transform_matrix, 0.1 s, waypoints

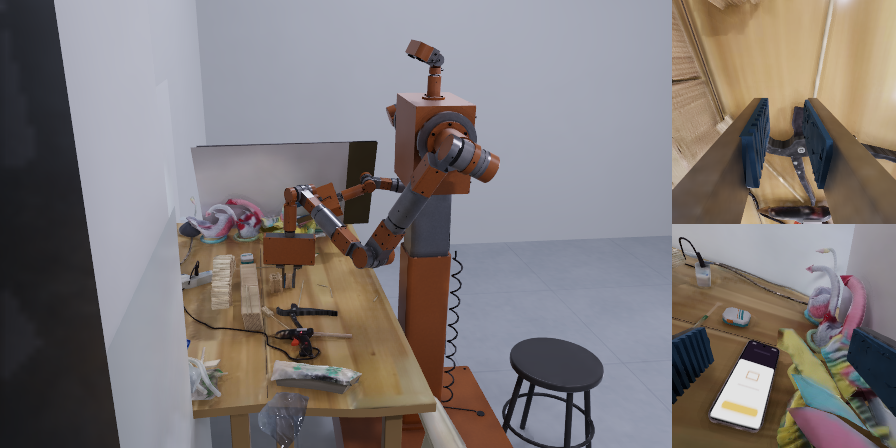R 395 -401 154, 94 -1 -33, 10 -95 31, 88. L 446 47 74, 4 1 -100, -100 6 -4, 21. Camera 475 1776 901, -10 -93 -34, -99 10 0
right matrix: 0.319 0.096 0.943 0.395 0.324 -0.946 -0.013 -0.401 0.891 0.310 -0.332 0.154; gripper: 0.088
left matrix: -0.062 -0.997 0.044 0.446 -0.998 0.063 0.006 0.047 -0.009 -0.044 -0.999 0.074; gripper: 0.021

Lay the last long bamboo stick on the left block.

right matrix: 0.320 0.096 0.943 0.395 0.323 -0.946 -0.014 -0.401 0.891 0.309 -0.334 0.153
left matrix: -0.045 -0.998 0.043 0.417 -0.999 0.045 0.005 0.019 -0.007 -0.043 -0.999 0.053
